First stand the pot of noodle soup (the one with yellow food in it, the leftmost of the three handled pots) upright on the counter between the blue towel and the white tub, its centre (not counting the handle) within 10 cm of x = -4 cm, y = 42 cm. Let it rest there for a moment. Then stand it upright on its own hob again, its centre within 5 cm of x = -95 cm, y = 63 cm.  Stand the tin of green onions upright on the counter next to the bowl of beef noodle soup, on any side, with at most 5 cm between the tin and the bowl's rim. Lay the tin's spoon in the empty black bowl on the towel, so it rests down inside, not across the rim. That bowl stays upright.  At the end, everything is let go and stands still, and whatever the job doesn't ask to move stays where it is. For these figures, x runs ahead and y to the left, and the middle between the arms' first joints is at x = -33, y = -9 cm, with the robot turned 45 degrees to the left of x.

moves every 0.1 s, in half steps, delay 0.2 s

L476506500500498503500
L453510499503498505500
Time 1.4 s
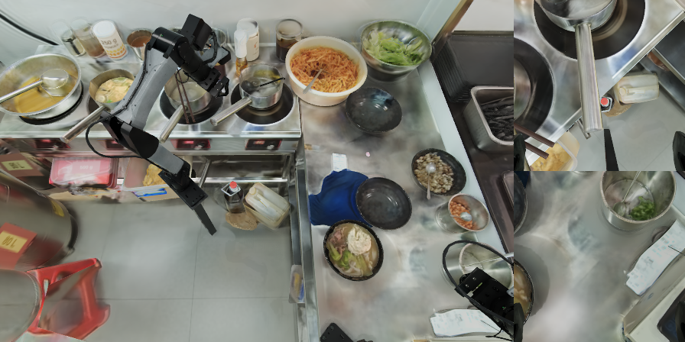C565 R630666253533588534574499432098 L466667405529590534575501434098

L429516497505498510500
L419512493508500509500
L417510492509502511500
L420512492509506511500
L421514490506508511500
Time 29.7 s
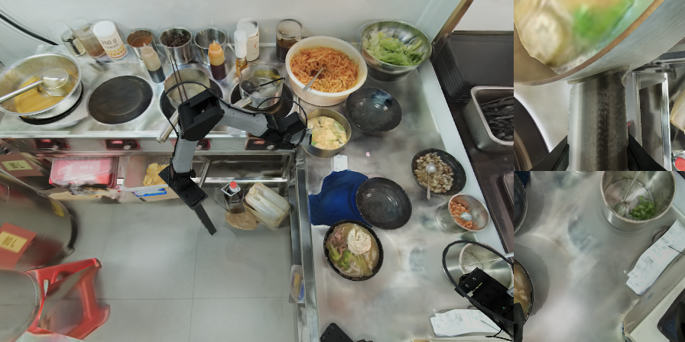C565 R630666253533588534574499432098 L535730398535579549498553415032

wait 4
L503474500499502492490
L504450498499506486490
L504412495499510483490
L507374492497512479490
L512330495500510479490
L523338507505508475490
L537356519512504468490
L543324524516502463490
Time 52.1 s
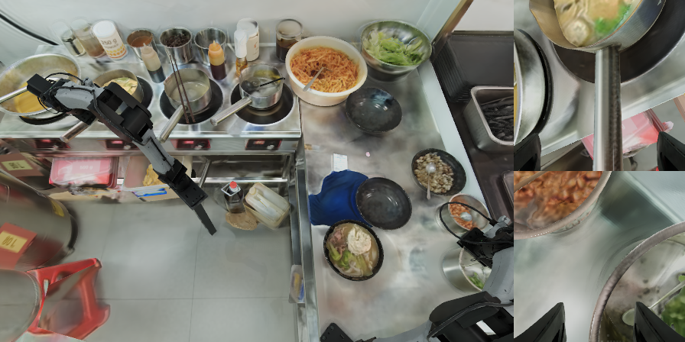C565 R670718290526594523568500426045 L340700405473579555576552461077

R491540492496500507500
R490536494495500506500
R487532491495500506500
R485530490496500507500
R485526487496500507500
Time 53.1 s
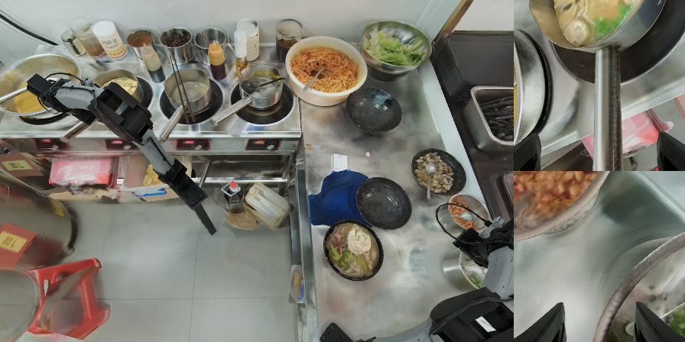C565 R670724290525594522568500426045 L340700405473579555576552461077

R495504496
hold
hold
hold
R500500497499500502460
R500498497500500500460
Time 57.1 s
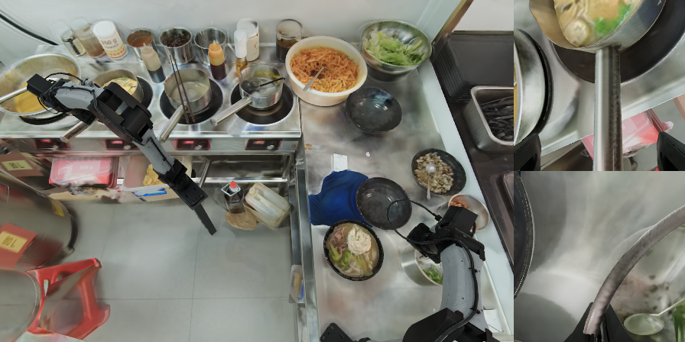C565 R628718291518596520571502429005 L340700405473579555576552461078

R475508483501510490496
R482498484502508489496
R493494486502508489496
R502494489503506487496
R505498488503506487496
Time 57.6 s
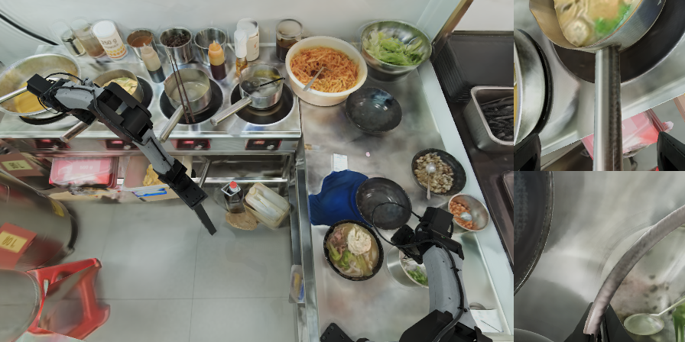C565 R620723291518596520569502428005 L340700405473579555576552461078

R505500485502506489496
R503500484501504490496
R502502486502504491496
R500504484501504493496
R496502483500504494496
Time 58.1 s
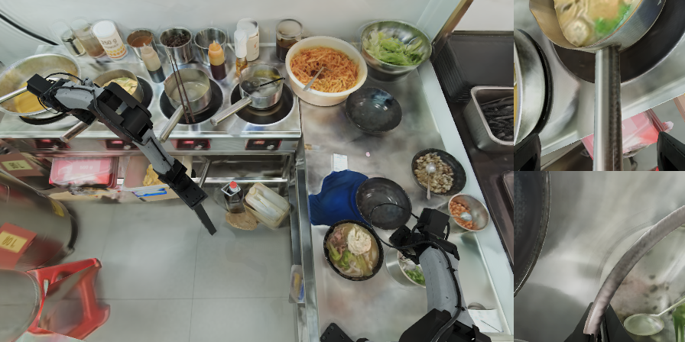C565 R620725292521596521569501427005 L340700405473579555576552461078

R495500485
R493500483
R495500485
R495500485
R496500486
R498500490
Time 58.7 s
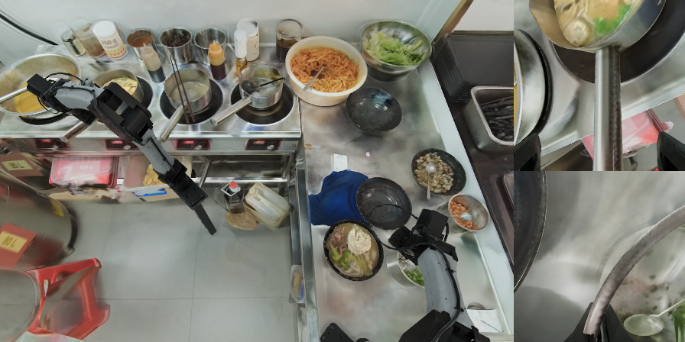C565 R621725291522595521568500427005 L340700405473579555576552461078

R500500494
hold
hold
hold
R501500498498498499531
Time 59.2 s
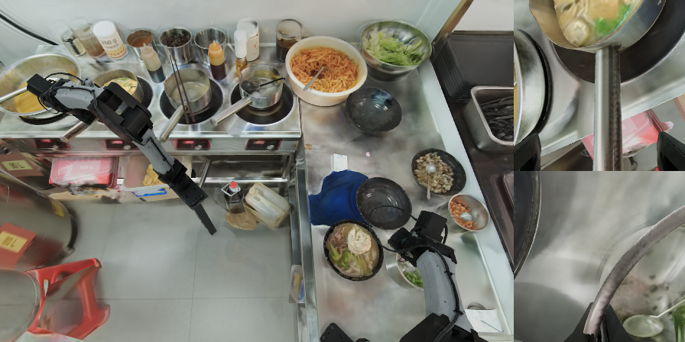C565 R620725290523595521567500426005 L340700405473579555576552461078

R501500498498498499532
R500500500500498500520
hold
hold
hold
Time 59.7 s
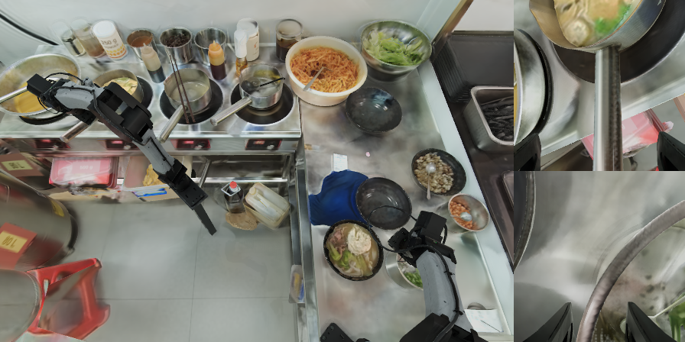C565 R620726289524595520567499426035 L340700405473579555576552461078

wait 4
R499476502
R497452500
R499408502
R505370515508500497500
R527358515514510493500
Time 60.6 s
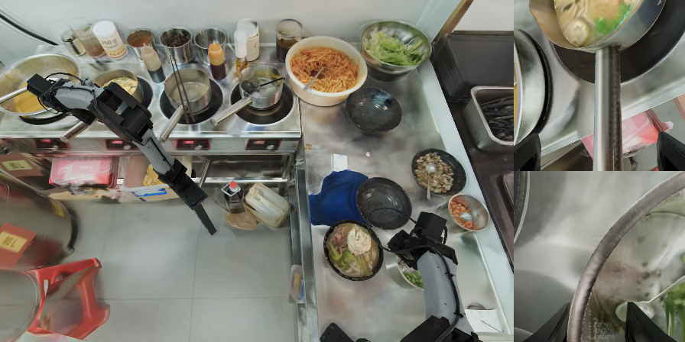C565 R619723286522596516567497426035 L340700405473579555576552461078

R546366508513520490500
R569410496511534491500
R587444488509544489500
R576474486505538491500
R567490486501536493500
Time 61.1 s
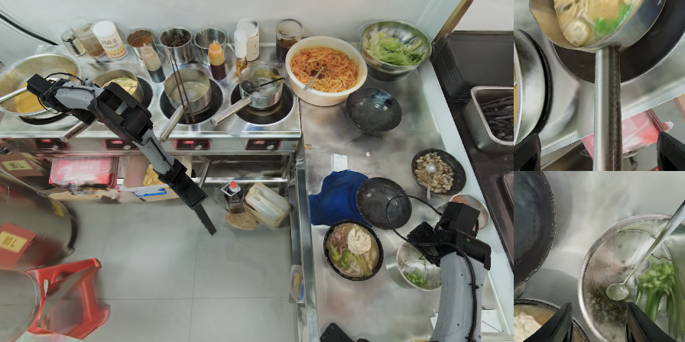C565 R622701287525595520564499423035 L340700405473579555576552461078

R563496488500534494500
R563494488501532493500
R557494489502530494500
R545494494501524496500
R542494497501522496500
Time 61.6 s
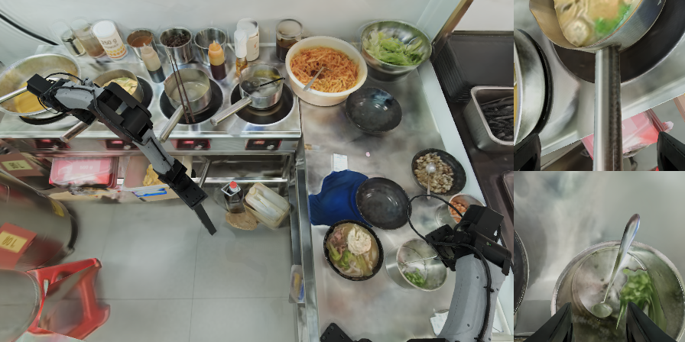C565 R634698284532593516547499412035 L340700405473579555576552461078

R539494497501520496500
R539496494501520496500
R539496494500518494500
R538496496500518494500
R539496497501518496500
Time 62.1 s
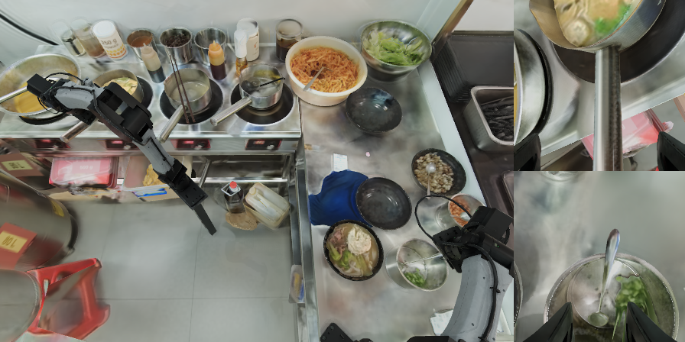C565 R638697283535593515540500408035 L340700405473579555576552461078

R534496497501516496500
R528496501500514497500
R524498502500512497500
R523498501500510497500
R521500500500510497500
